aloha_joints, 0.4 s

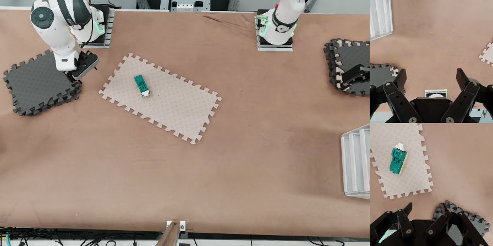R joints 17 -18 0 -160 -2 141 -32, 348 -416 159, -2 -3 -100, 78 -63 0, 88. L joints -12 -1 15 -97 0 95 6, 549 547 442, -3 -1 -100, -4 -100 1, 88. Camera 872 45 1041, -32 -2 -95, -2 100 -1
[-0.203, -0.014, 0.257, -1.697, -0.009, 1.661, 0.098, 1.00, 0.301, -0.322, 0.006, -2.791, -0.029, 2.462, -0.564, 1.00]

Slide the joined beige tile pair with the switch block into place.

[-0.203, -0.014, 0.257, -1.697, -0.009, 1.661, 0.098, 1.00, 0.368, -0.304, 0.014, -2.923, -0.009, 2.633, -0.634, 1.00]
